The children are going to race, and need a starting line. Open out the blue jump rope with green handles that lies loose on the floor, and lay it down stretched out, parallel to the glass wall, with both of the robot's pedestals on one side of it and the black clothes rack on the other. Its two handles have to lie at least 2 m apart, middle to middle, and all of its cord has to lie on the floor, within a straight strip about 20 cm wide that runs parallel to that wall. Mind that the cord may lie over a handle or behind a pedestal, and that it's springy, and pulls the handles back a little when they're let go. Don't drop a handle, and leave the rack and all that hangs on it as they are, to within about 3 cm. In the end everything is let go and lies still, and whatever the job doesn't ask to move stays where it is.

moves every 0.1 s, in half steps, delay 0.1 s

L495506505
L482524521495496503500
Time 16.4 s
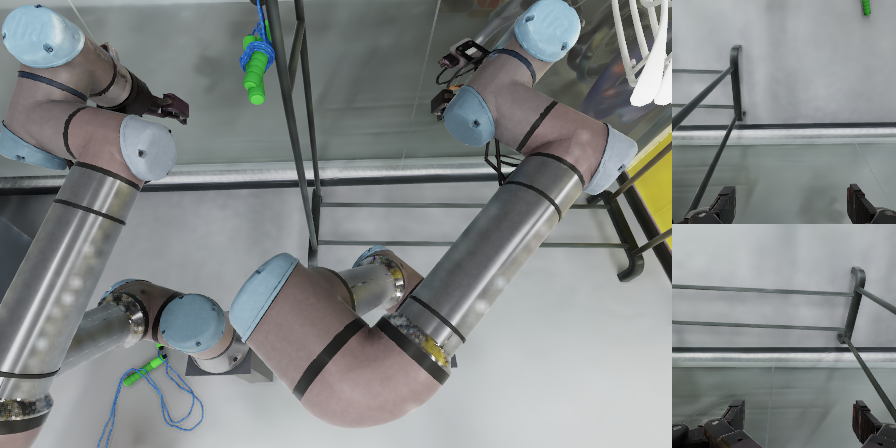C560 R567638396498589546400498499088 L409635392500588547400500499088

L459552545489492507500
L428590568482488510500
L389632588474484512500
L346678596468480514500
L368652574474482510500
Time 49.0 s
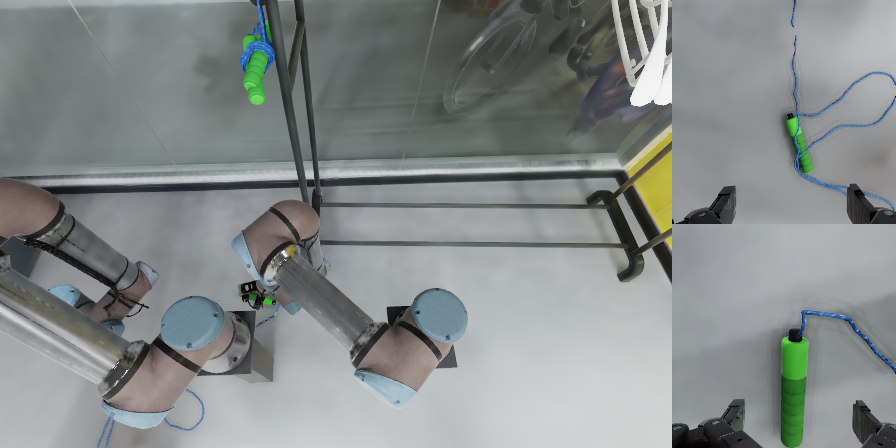C560 R420853369470595510471500404088 L320788314488599494533498406087

R507534496498500499487
R509542494
R509546496
R509540496
R508540498500500500496
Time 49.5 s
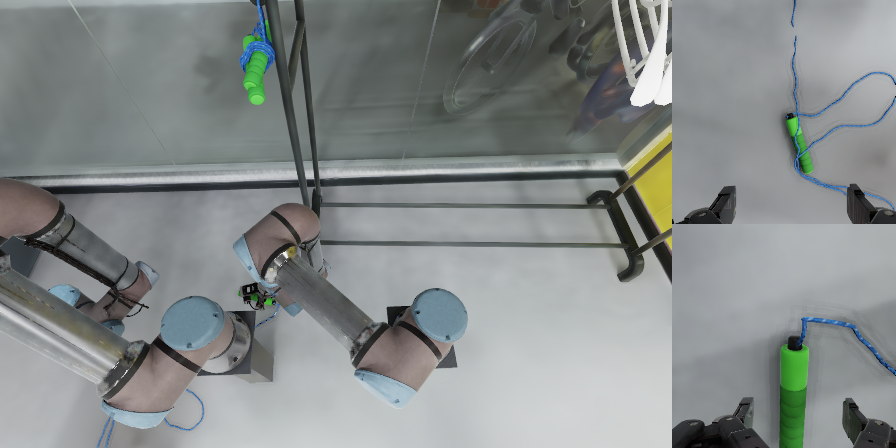C560 R421858369471595509471500404075 L320788314488599494533498406087

R508540498
R506540499
R506540499
R506538499
R506534499
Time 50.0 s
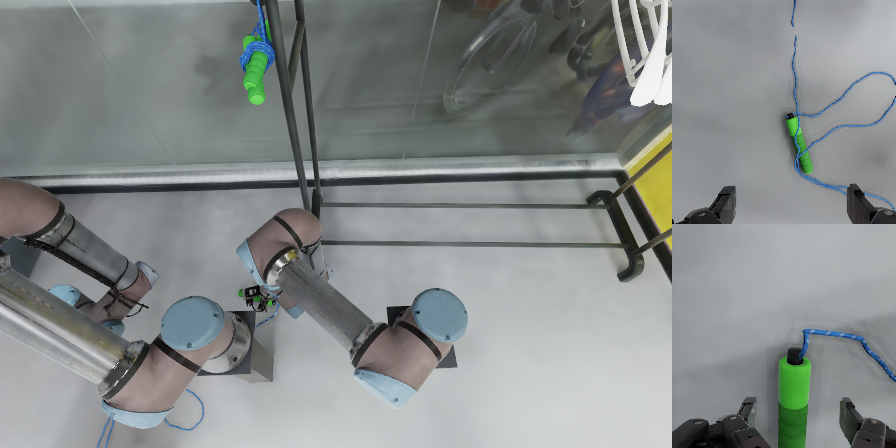C560 R422864368471595509471500404070 L320788314488599494533498406087

R504532499
R504524499
R502522501
R502520501
R502520501
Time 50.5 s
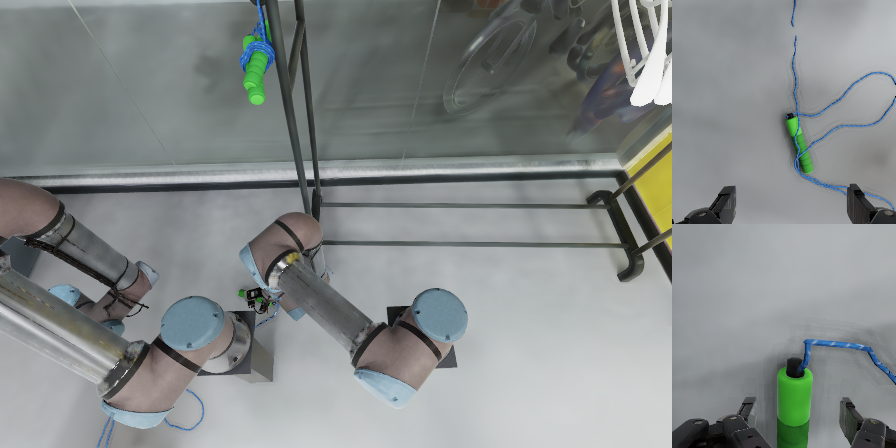C560 R422868368471595509471500404070 L320788314488599494533498406087

R502520500
R502518500
R502516500
R502516500
R502514500
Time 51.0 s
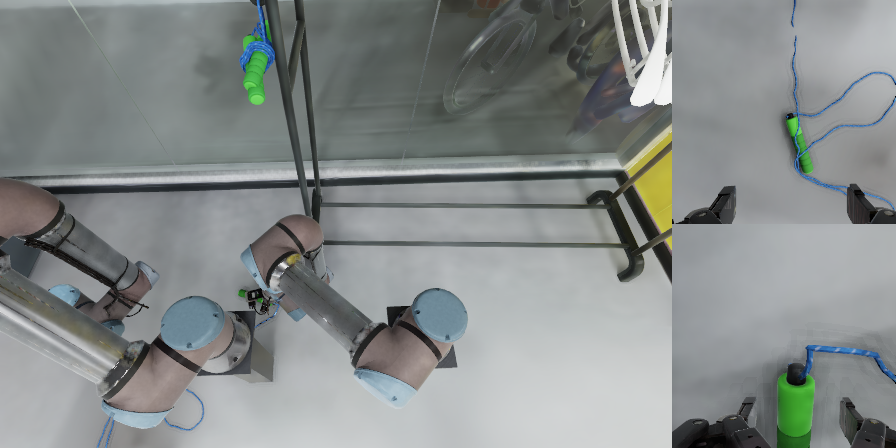C560 R422871368470595509471500404070 L320788314488599494533498406087

R502512500
R502512500
R502510500
R502508500
R502508500
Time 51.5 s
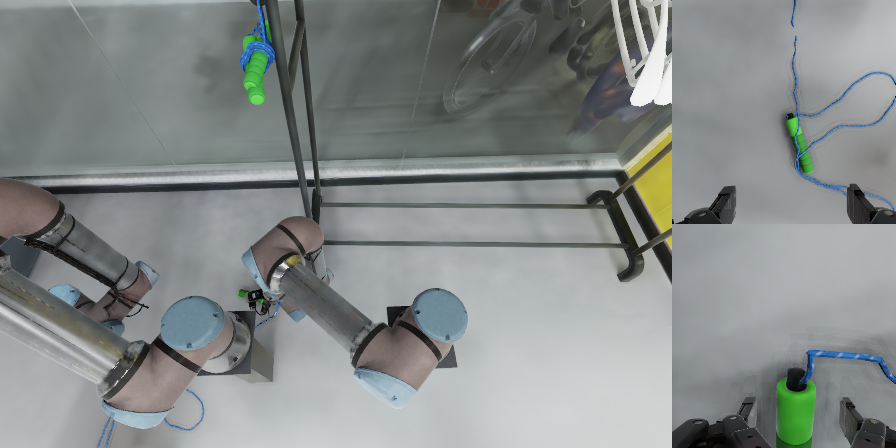C560 R422873368470595509471500404070 L320788314488599494533498406087

R502508500
R502508500
R502508500
R502508500
R502510501
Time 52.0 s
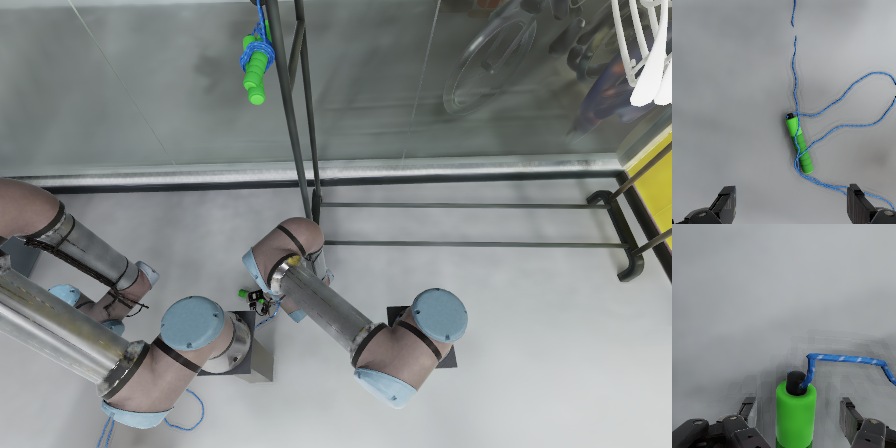C560 R422874368470595509471500404070 L320788314488599494533498406087

R502510501
R502510501
R502506500
R502504500500502500460
R500502500498502500460
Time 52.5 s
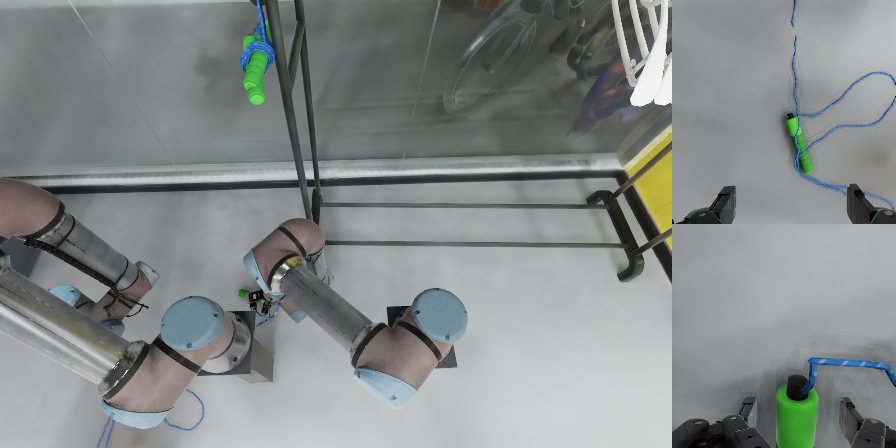C560 R423875368471595509471500404070 L320788314488599494533498406087

R500502500500502500460
hold
R500500500500500500460
R500500500500500500460
R503496497500500498468
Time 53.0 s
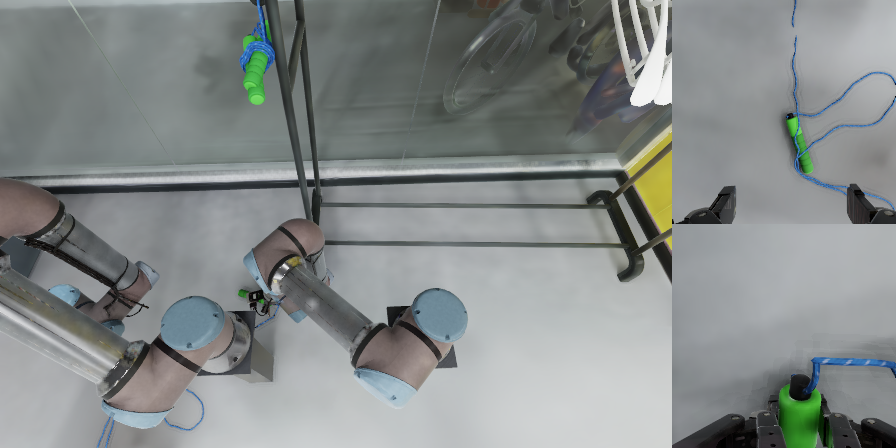C560 R422875368470595509470500405032 L320788314488599494533498406087

R503494497500500498468
R502494500500500500468
R500494500
R498494500
R498494500
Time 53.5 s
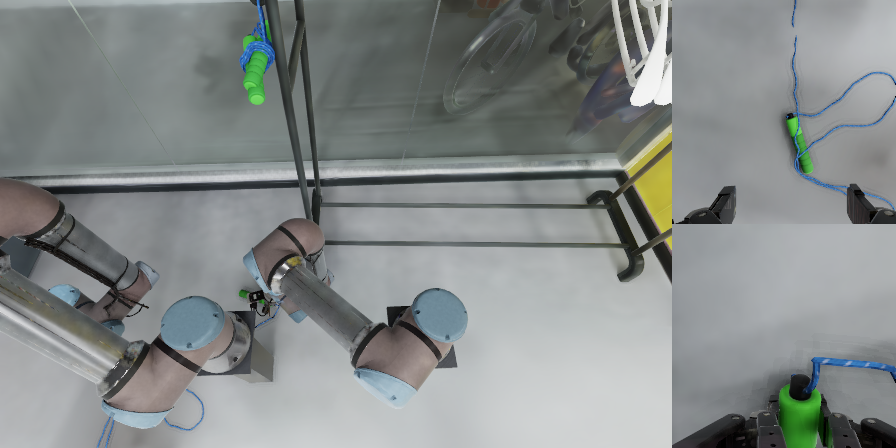C560 R423875368471595509470500405032 L320788314488599494533498406087

R498496500
hold
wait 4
R500482498
R501460498
R506426490499500496490
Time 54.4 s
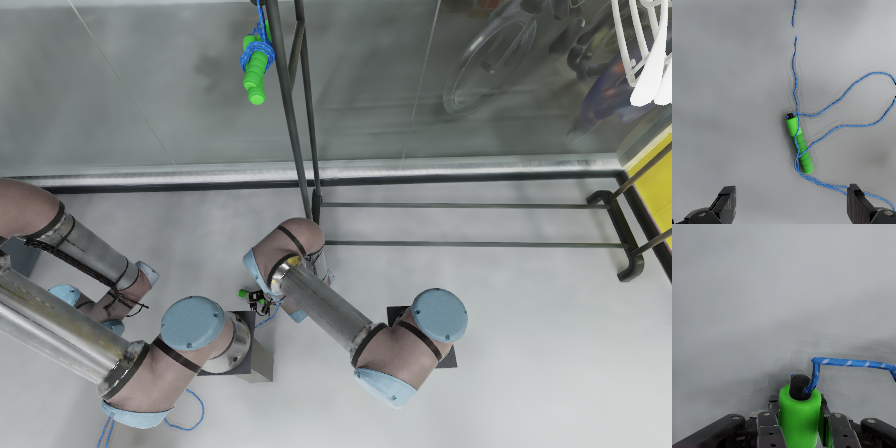C560 R423873368470595509470500405032 L320788314488599494533498406087

R508396484
R515368470496500493490
R523348460496502491490
R533338447493504487490
R541332439492506485490
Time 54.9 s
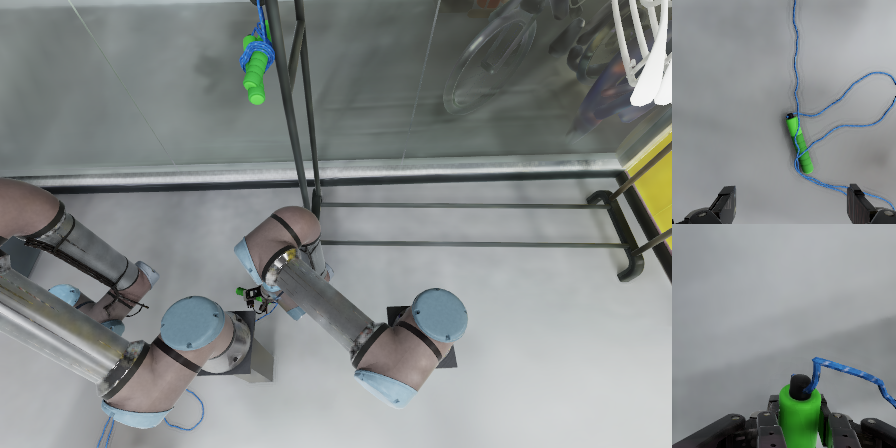C560 R424858365473596508470500405032 L320788314488599494533498406087

R536372451493506487490
R541372447493508487490
R547370446492508485490
R556360440492510483490
R565348435490512484490
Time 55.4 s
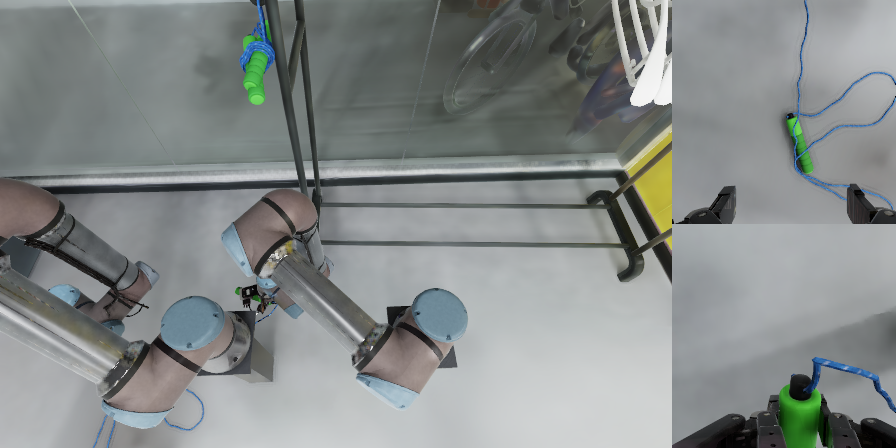C560 R430837357479598505467498406032 L320788314488599494533498406087

R575344433490512482490
R560380449492510485490
R566380449492510485490
R573380452492512483490
R585370451492514483490
